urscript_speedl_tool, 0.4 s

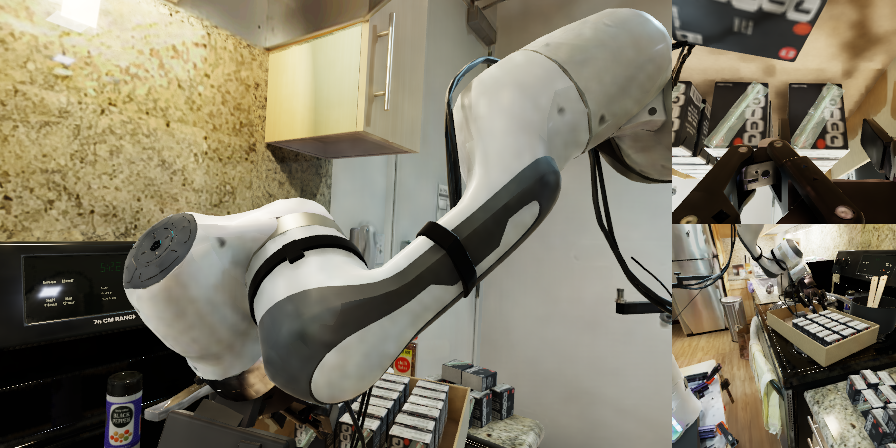R -31 261 532, 29 69 66, -92 2 39, 56. Camera 325, 0 0 100, 100 -5 0

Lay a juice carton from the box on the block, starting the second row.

speedl(in_tool([0.000, -0.001, -0.001, 0.01, -0.01, -0.01]), a=5)
rq_move(94)
